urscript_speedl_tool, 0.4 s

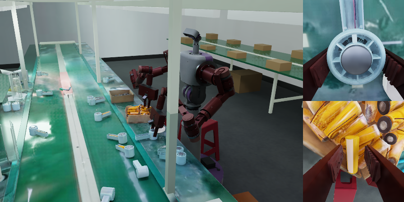R -38 763 1984, -11 99 3, -78 -10 62, 31. L 14 817 1614, -21 97 -7, -30 0 95, 57. Camera 857, 0 34 94, 100 0 0

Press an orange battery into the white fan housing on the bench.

speedl(in_tool([0.000, 0.000, 0.021, 0.00, 0.00, 0.00]), a=5) # right
rq_move(190) # right
speedl(in_tool([0.000, 0.000, 0.000, 0.00, 0.00, 0.00]), a=5) # left
rq_move(210) # left
